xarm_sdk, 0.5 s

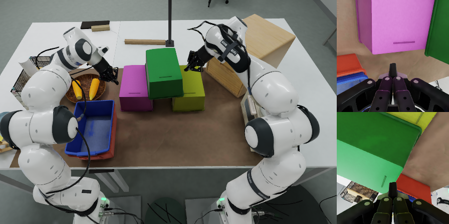R 582 -132 342, 5 60 -80, -89 -34 -32, 1. L 583 261 244, -9 -43 -90, 10 -90 43, 0. Camera -192 -17 1078, 56 -1 -83, -2 -100 0
right.set_servo_cartesian([581.9, -131.6, 342.4, -158.4, 31.1, -57.5])
right.set_gripper_position(9)
left.set_servo_cartesian([583.0, 261.5, 244.5, 154.6, 6.8, 2.9])
left.set_gripper_position(0)

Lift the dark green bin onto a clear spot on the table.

right.set_servo_cartesian([707.4, -155.9, 251.4, -168.5, 52.9, -68.4])
right.set_gripper_position(4)
left.set_servo_cartesian([678.5, 157.4, 229.0, 124.1, 12.6, -7.4])
left.set_gripper_position(2)
